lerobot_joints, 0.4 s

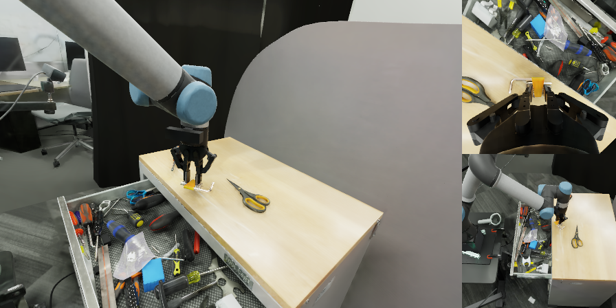R joints -180 -57 96 -126 -94 145, 624 119 47, -5 -6 -100, -58 81 -2, 24. Camera 318 -375 390, 61 68 -41, 77 -64 9
{"j1.pos": -179.9, "j2.pos": -57.1, "j3.pos": 95.6, "j4.pos": -125.6, "j5.pos": -93.7, "j6.pos": 144.5, "grip.pos": 28}

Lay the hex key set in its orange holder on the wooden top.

{"j1.pos": -179.8, "j2.pos": -55.6, "j3.pos": 93.5, "j4.pos": -124.6, "j5.pos": -93.9, "j6.pos": 142.2, "grip.pos": 0}
